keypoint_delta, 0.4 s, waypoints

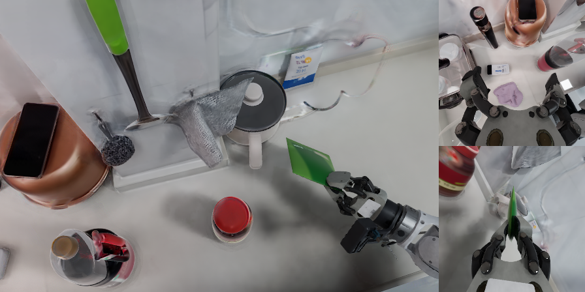R 228 703 221, -83 4 56, 32 -78 54, 9. L -472 563 -11, 8 60 80, 99 1 -11, 121. Camera 866, 0 92 39, 100 0 0

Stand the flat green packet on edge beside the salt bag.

R494493557539516546544540540
